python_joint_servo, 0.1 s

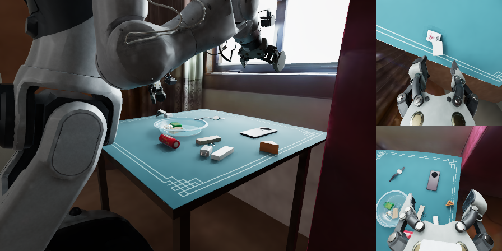R joints -89 -79 94 -127 -76 -3 65, 456 -248 266, 80 12 -58, 14 -99 -2, 121. L joints 14 -33 13 -75 35 -37 -31, 417 365 88, 9 -19 -98, -91 -41 0, 55. Camera -192 -656 259, 61 75 -25, 78 -63 0
right.servo_j([-1.548, -1.384, 1.636, -2.212, -1.321, -0.051, 1.131])
right.gripper.move(0.121)
left.servo_j([0.243, -0.569, 0.235, -1.304, 0.612, -0.640, -0.542])
left.gripper.move(0.055)

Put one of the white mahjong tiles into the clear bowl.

left.servo_j([0.258, -0.581, 0.235, -1.279, 0.604, -0.624, -0.535])
